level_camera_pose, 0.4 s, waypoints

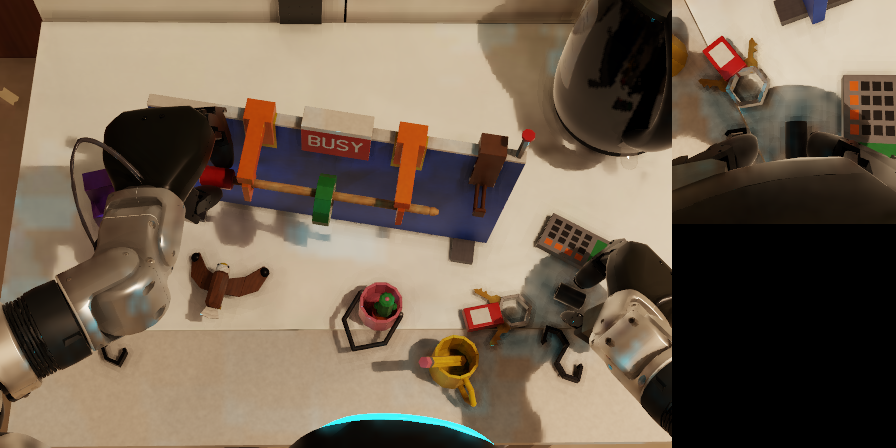R 274 843 284, -48 86 15, 46 10 88, 35, tips -30 62 127, -28 105 123, -56 44 54. L -93 695 349, 27 94 19, 16 -24 96, 17, tips 6 74 129, 2 96 132, 43 41 59. Camera 871, 2 92 40, 100 -2 0
R568711321452586515546510588035t500500500i500500500m500500500 L477674337527594519516476596017t500500500i500500500m500500500

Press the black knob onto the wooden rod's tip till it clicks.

R570709322454587517548508588031t500499500 L477674337527594519515476596000i500501500
